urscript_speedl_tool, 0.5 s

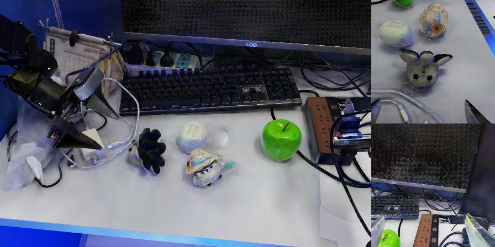R 297 350 447, 2 -9 100, 99 -11 -3, 88. L -159 488 539, 81 56 -18, -21 -1 -98, 88. Camera 565, 0 66 75, 100 0 0

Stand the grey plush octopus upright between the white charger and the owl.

speedl(in_tool([0.000, 0.000, 0.000, 0.00, 0.00, 0.00]), a=5) # right
rq_move(0) # right
speedl(in_tool([-0.004, -0.008, 0.128, -0.02, 0.14, 0.00]), a=5) # left
rq_move(0) # left
